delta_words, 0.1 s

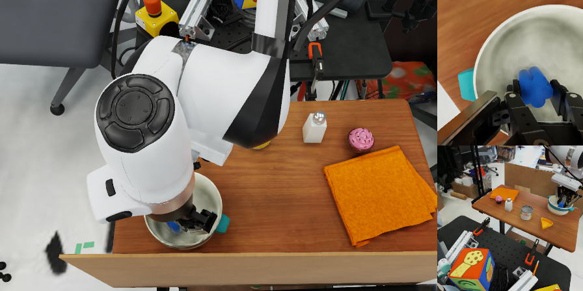R -82 606 169, 0 100 0, 90 0 -43, 37. Camera 645, -1 89 46, 100 2 0

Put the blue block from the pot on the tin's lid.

R right 20 up 55 away 28 ccw 3 tipright 1 close 37
